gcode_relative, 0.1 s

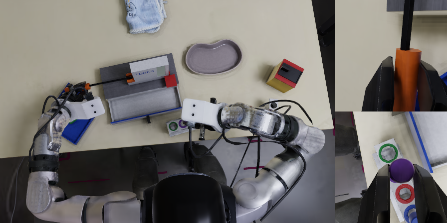R 205 -29 155, 11 65 -75, 98 -19 -1, 16. L 331 260 74, 69 -29 -66, -71 -10 -70, 18. Camera 114 31 921, 15 -1 -99, -7 -100 0

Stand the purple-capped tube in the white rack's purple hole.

T1 G91 G1 X0.3 Y0.2 Z-1.3 A0.1 B-0.1 C0.0 S0.0
T2 G91 G1 X0.0 Y0.0 Z0.0 A0.0 B0.0 C0.0 S0.0
